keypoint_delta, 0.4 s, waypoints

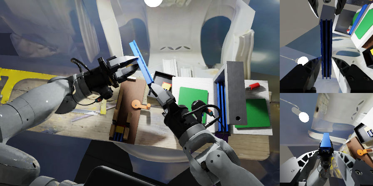R 42 752 229, -51 30 80, 23 95 -21, 46. L -12 788 340, 92 -14 37, 23 95 -21, 26. Camera 992, 0 96 29, 100 0 0

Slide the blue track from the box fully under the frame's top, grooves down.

R490506514499495500501503499 L500500500494475506506524495
